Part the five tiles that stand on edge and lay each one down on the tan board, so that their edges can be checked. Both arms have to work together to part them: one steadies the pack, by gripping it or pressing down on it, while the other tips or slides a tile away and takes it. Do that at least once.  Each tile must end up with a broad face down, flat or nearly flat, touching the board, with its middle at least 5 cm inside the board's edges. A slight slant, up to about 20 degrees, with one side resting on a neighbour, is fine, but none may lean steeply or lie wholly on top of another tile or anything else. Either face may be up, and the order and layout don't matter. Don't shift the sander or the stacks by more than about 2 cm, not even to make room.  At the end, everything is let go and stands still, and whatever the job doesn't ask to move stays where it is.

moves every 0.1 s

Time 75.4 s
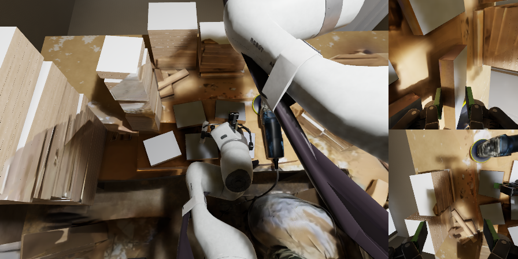C568 R541610364510593535496535407087e565548224 L539696344508557582506418557037e500618198

L494489464
L493479470
L492473476
L491464480
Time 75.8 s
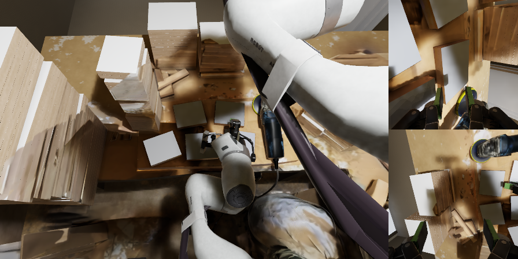C568 R541610364510593535496535407087e565548224 L539692335508557582506418556037e500613191

L491458481
L492453481500500501520
L493451481500500501520
L494452482499500501537e490483465
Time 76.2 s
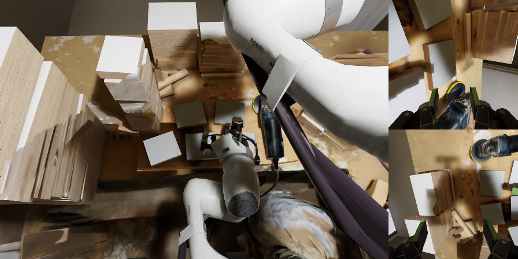C568 R541610364510593535496535407087e565548224 L538677329508556583504417555054e498605181

L494454485499500501524
L495459488500500502530
L497463490500501502519
L498476494501501502513
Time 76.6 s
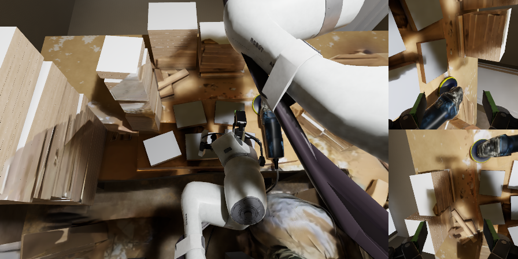C568 R541610364510593535496535407087e565548224 L536665325508556582504417556087e496601173

L500486497
L501494499
L502497501
L503496502
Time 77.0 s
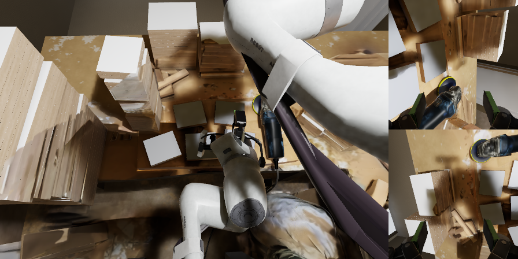C568 R541610364510593535496535407087e565548224 L535664324508556582504417556087e495600172

L504496501
L504496501
L504496501
L503497501
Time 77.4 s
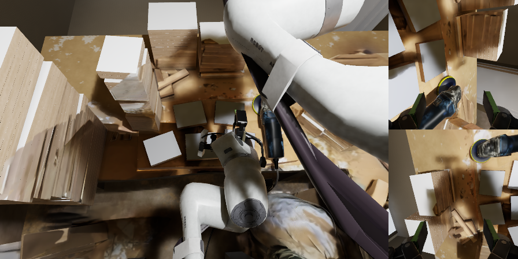C568 R541610364510593535496535407087e565548224 L536663324508556582505417556087e495600171

L503499502
L502500502
L502500502
L501500502
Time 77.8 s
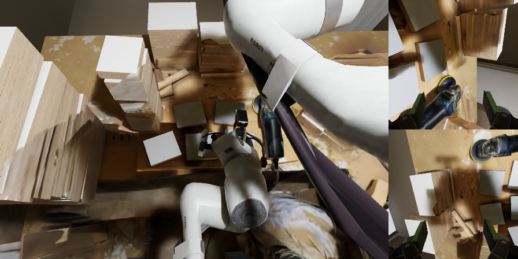C568 R541610364510593535496535407087e565548224 L536662324508556582506417556087e495600171

L501500502
L500501502
L500501503
L500501503
L500500502
L500500502
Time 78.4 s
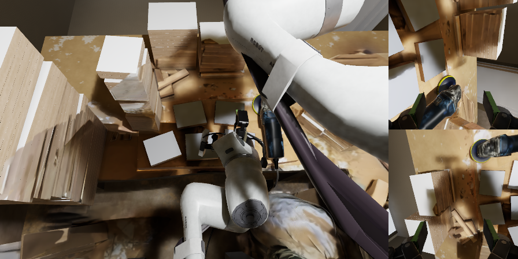C568 R541610364510593535496535407087e565548224 L536663324508556583506417556087e495601171

L500500502
hold
hold
hold
hold
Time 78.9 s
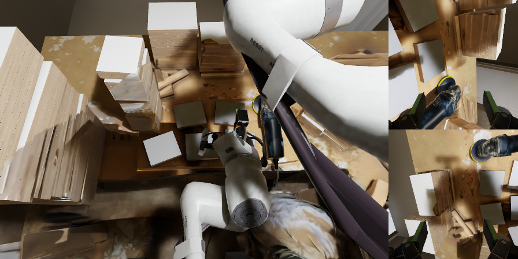C568 R541610364510593535496535407087e565548224 L536662325508556583507417555087e495601171

hold
hold
hold
hold
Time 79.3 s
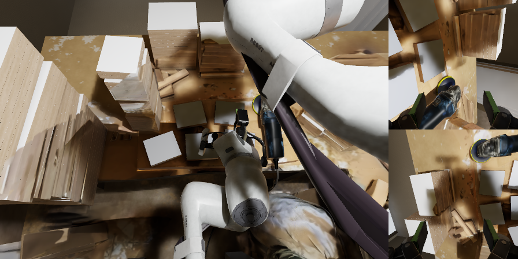C568 R541610364510593535496535407087e565548224 L536662325508556583506417555087e495601171

hold
hold
hold
hold
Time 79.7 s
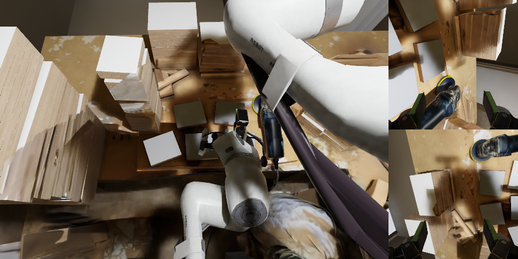C568 R541610364510593535496535407087e565548224 L536662325508556583506417555087e495601171

hold
hold
hold
hold
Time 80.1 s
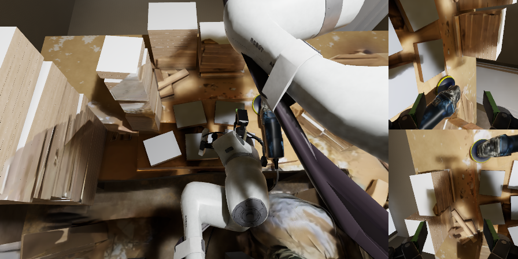C568 R541610364510593535496535407087e565548224 L536662325508556583506417555087e495601171

done
